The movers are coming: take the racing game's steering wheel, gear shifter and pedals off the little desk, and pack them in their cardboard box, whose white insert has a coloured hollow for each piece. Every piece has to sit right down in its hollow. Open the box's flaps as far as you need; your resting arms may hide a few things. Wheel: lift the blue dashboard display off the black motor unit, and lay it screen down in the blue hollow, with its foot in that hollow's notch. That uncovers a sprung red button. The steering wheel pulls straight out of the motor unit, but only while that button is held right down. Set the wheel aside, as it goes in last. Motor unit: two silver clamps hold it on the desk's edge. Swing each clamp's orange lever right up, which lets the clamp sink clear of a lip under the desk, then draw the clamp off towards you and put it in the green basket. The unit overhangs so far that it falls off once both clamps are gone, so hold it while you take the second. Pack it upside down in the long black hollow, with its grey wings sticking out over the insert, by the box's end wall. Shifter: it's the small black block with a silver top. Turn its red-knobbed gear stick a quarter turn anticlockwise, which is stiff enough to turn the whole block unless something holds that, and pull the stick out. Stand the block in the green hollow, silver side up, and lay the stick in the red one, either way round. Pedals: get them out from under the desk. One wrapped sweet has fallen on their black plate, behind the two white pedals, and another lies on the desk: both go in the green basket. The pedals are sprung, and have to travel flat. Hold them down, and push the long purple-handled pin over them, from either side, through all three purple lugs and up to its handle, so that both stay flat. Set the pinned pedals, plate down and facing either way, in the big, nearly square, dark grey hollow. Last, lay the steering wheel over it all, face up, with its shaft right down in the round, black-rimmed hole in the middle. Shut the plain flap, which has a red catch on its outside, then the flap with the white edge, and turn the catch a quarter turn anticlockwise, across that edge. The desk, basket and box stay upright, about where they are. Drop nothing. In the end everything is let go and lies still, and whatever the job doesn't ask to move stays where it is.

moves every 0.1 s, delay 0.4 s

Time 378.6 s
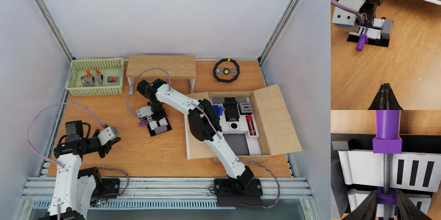C559 R491730379499600497465503593020 L454703340570558542551500414000

hold
hold
hold
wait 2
R501487500
R501473500
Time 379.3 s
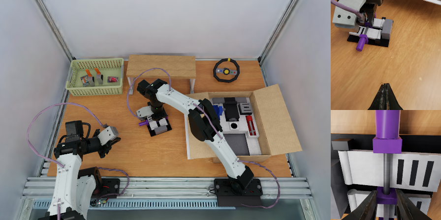C559 R491730379498600497465502594020 L454703340570558542551501414000

R502457499502501502490
R502442499504500504490
R503432497506499507490
R503417497509499510490
R500421500510499511490
R503419501511499512490
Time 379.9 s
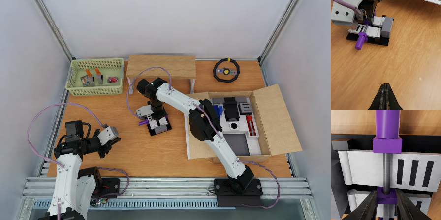C559 R491728379499600497466502594020 L454703340570558542551501414000

R508425499510499510490
R523440502507500506490
R535450506505501504490
R544458509504502502490
R551463512503502501490
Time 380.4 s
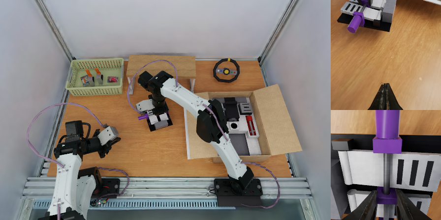C559 R492710379492600504466494594020 L454703340570558542551501414000

R551465511504501500490
R549464508504500500490
R534467503505498501490
R534467501505498501490
R537469500504498501490
